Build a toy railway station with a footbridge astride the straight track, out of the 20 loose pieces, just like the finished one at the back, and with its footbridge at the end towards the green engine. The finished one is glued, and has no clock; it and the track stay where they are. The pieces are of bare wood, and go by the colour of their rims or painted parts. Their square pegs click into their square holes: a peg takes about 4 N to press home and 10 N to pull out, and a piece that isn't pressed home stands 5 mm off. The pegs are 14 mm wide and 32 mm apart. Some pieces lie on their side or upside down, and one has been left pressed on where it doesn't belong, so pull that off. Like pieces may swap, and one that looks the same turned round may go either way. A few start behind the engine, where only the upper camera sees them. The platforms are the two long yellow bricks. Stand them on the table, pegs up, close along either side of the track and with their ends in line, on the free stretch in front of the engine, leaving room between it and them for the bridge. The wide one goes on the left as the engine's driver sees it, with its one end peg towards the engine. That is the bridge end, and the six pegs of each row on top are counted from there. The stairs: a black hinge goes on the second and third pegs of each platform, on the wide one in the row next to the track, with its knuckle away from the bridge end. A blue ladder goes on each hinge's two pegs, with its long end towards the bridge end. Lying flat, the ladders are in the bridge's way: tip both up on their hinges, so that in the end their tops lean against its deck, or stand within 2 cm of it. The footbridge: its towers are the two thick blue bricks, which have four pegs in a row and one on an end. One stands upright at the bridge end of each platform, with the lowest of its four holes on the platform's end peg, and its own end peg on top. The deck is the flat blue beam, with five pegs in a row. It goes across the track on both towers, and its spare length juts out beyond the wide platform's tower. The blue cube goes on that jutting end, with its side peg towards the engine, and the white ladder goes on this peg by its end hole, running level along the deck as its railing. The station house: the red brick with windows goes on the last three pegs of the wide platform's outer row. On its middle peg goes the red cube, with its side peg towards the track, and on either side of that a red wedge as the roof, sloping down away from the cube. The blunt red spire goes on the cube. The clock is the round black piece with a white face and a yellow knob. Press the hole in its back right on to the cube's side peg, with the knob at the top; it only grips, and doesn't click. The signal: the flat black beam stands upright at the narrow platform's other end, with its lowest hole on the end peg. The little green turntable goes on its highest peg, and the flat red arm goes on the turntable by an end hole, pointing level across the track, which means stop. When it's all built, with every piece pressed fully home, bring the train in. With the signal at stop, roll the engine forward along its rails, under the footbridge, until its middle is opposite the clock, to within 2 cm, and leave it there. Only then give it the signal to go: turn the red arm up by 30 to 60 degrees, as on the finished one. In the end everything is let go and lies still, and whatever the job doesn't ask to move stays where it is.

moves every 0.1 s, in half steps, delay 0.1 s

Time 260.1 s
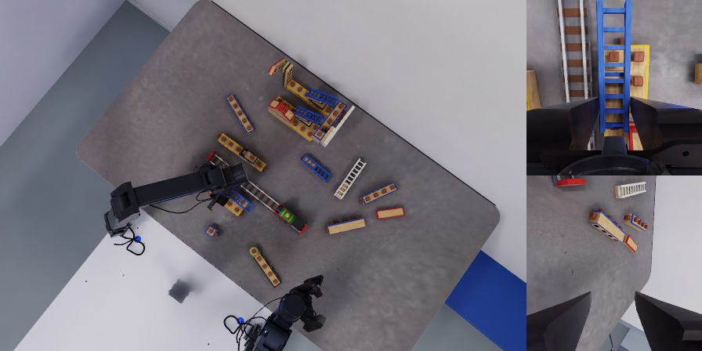C583 R540838211562560550546420539046 L467864278514598486440497420037

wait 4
L500496500
L498492501
L496470501
L495448504
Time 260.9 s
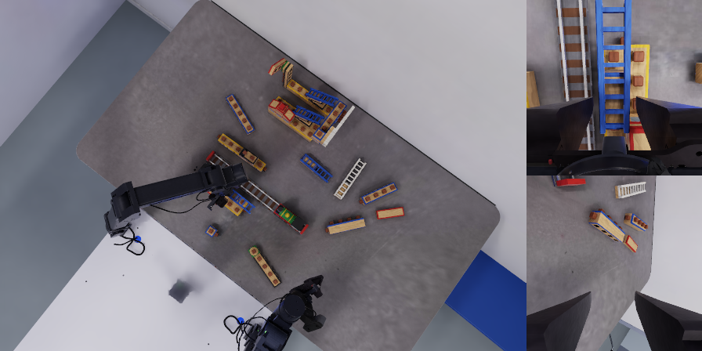C583 R540838211562560550546420539046 L467864278514598486440497420045

L502444496509498513500
L507452490517498527500
L503478488518498531500
L495496486516500528500
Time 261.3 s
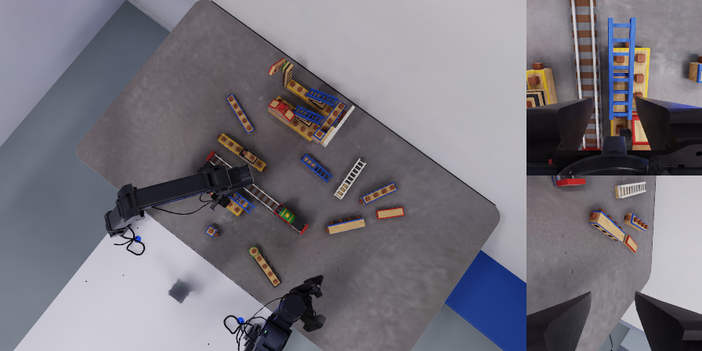C583 R540838211562560550546420539046 L470854277507600493440499420045

L496498495516498523500
L501496494517500520500
L498498494509500513500
L492500499504500509500
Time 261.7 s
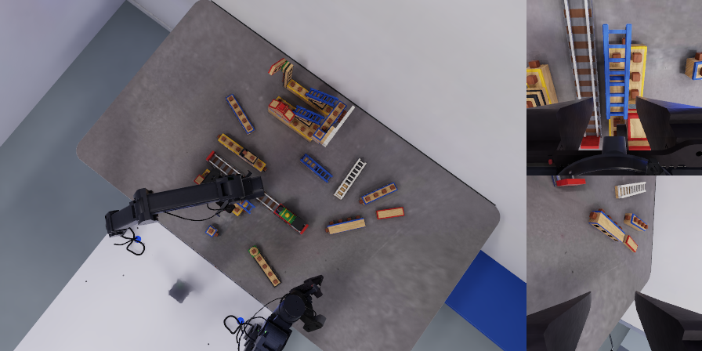C583 R540838211562560550546420539046 L471853275495600502440499420045

L494500502
L496502501
L496502501
L496502501
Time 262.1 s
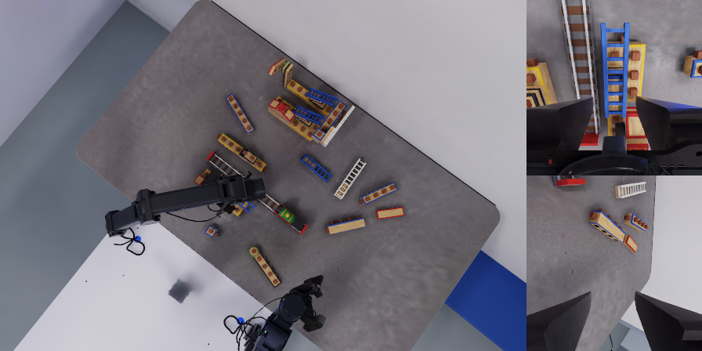C583 R540838211562560550546420539046 L471853275493600503440498420045

L496502501
hold
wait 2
L499518498502500503500
L499532498506500505500
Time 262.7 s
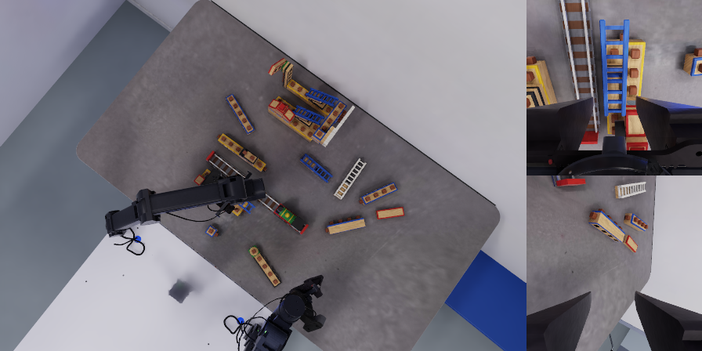C583 R540838211562560550546420539046 L470853276492600504440498420045

L503538498506500505500
L506530501505500504500
L504524502
L502518503
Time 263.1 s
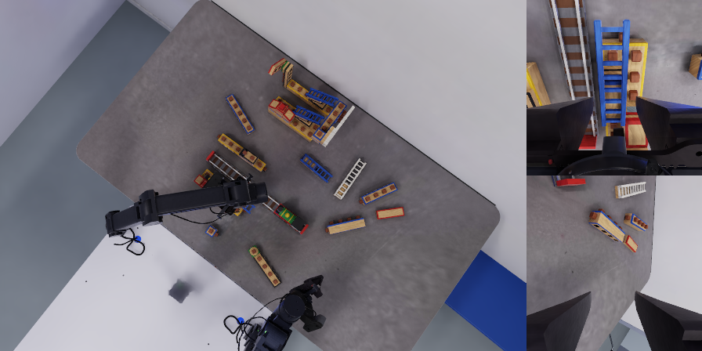C583 R540838211562560550546420539046 L470859275488599507440498420045

L501516502
L501516502
L501516502
L504512502
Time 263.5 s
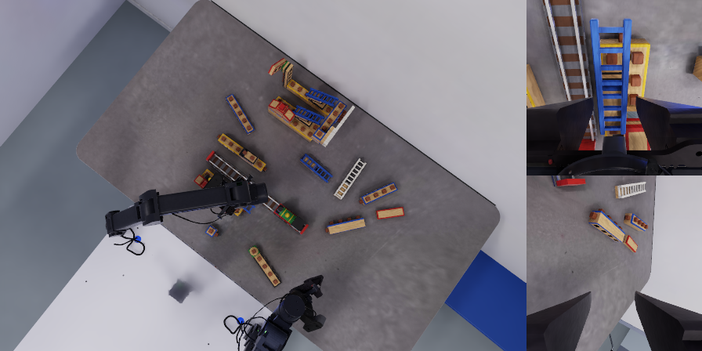C583 R540838211562560550546420539046 L469863275487599507440497420045

L504506502500498497460
L502500503500498497460
L501498502502500499469
L501498502502500499470
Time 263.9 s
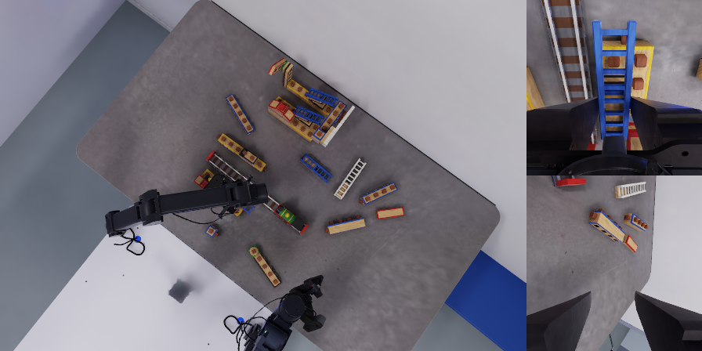C583 R540838211562560550546420539046 L470864275487599507440498420032

L500498503502500499470
hold
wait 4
L500498503493500490490
L497496502484500482490
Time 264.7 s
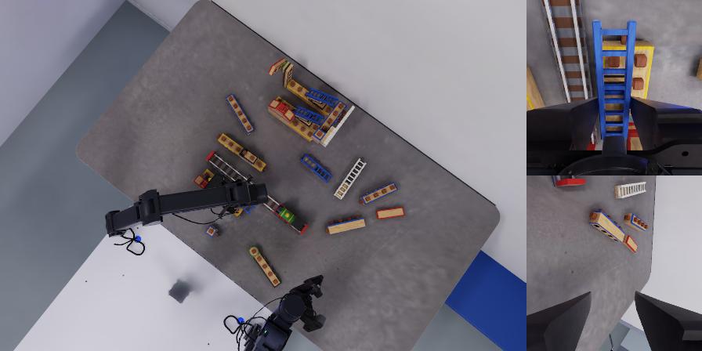C583 R540838211562560550546420539046 L469864275488599507440499420032

L498494504478500474490
L498492504476500473490
L496492505477500475490
L496494505478500474490
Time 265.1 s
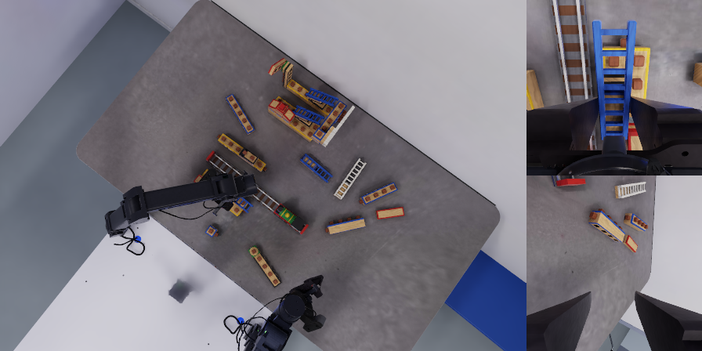C583 R540838211562560550546420539046 L469863276504600495440498420032

L496494505478502474490
L496494505478502474490
L495494506478502474490
L495494506478502474490
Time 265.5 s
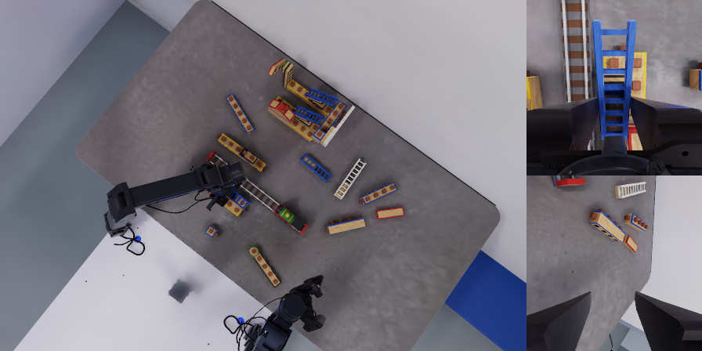C583 R540838211562560550546420539046 L468861277521596482440498420032

L495494506478502474490
L495494506478500474490
L496498505487500485490
L500500503495502494490
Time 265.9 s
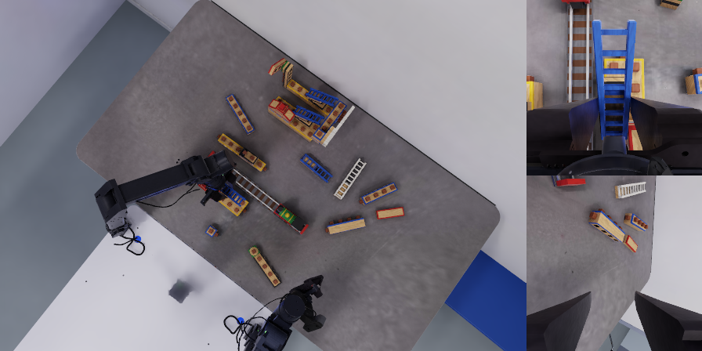C583 R540838211562560550546420539046 L466860278536588469440497420032

hold
hold
R502508520493496510507 L500500500499500498515
R505516541486492518507 L500500500499500498515
R505526561482486526500 L500498500500500500513
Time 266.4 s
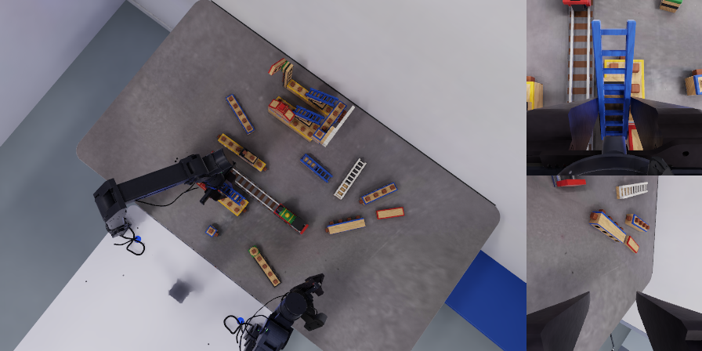C583 R541838213560563549548423542050 L466860278537588469440497420038

R503532569480484530500 L502492499
R501522549486488522500 L503492498
R500522547488490521500 L498474501
R501524556488490524500 L496458505
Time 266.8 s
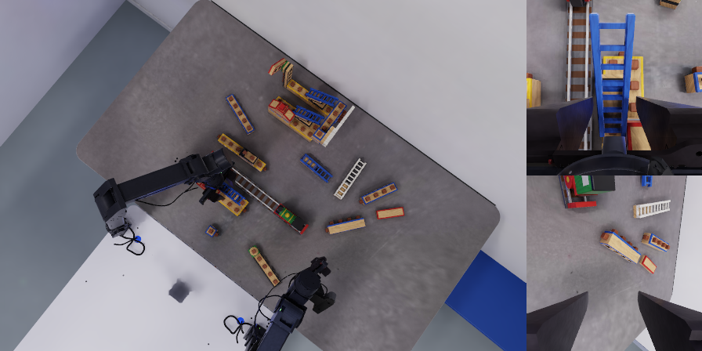C583 R542842224546577545555436554052 L465860278536588469440496420045

R501526559488490524500 L494456505
R500528557490490524500 L480454510499496496500
R501526563492490526500 L465452513501494494500
R503528569493490527500 L460446517503492490500
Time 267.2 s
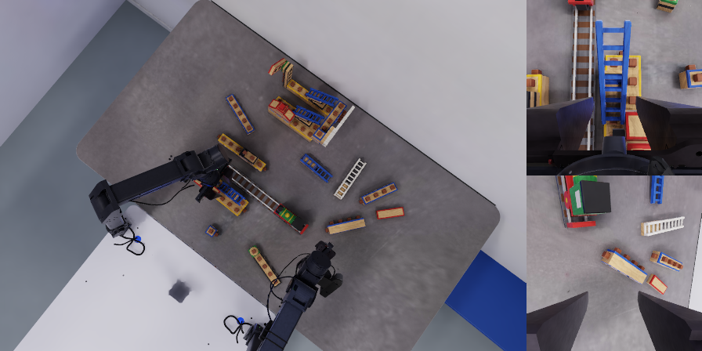C583 R544846236532585542559447561052 L462853281537588470441498419045

R501528569494490526500 L451456518505490489500
R501528569494490526500 L445462523505488489500
R502528570496490525500 L440464526506488488500
R502528570496492525500 L440472526509488489500
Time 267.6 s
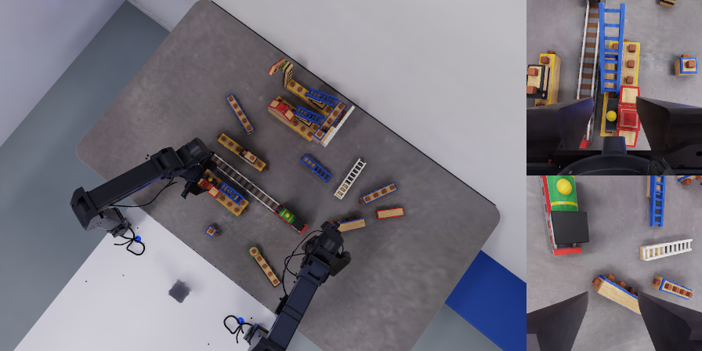C583 R546850250517590541562458566052 L452846285544587477448503415045

R501530569498492524500 L437480526510488490500
R499530567498492524500 L437484529512488489500
R499532567499492523500 L437488533515486489500
R499534567499494523500 L437490533515486489500
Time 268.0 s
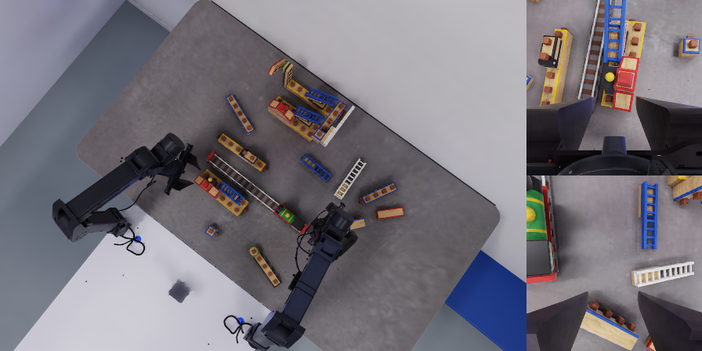C583 R548854264503591542563466570052 L439843290549586487457511410045

R499534567502494523500 L437492533516486491500
R499536567502494523500 L439490532517486490500
R499538567504494522500 L441488531519488491500
R498540566502494520500 L442486532521488492500
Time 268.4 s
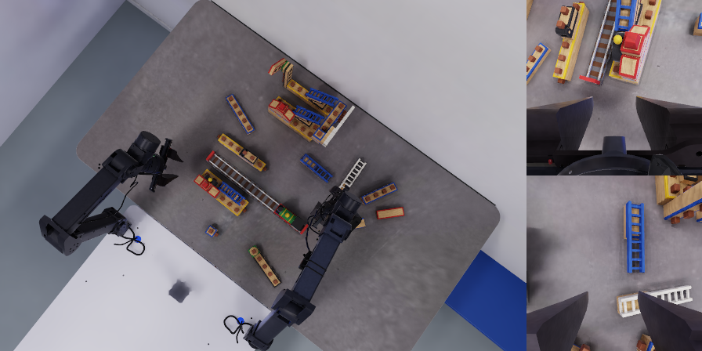C583 R550859278491589545564470571052 L426843296553585501468521408045

R498542558503494518500 L453486527520490493500
R497540547502494516500 L465486520518492494500
R496538535502496513500 L476488518515494494500
R494534526501498512500 L481488514514496495500
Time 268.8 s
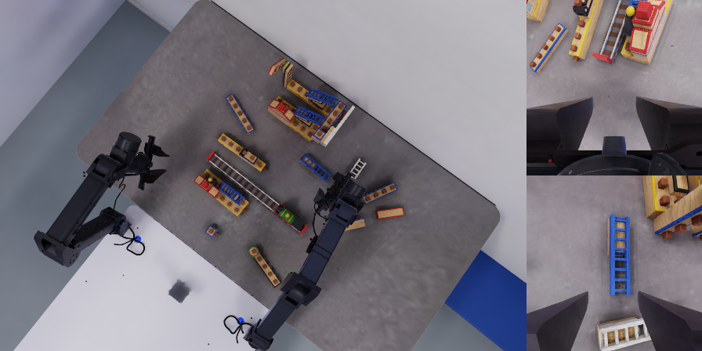C583 R551864290483586548564472572052 L417842301554583513476531408045

R495530524500498510500 L485488513511498495500
R493524515499498508500 L493488510509500496500
R492520503496498508500 L494488509508500497500
R493516497496500505500 L493488507509498496500
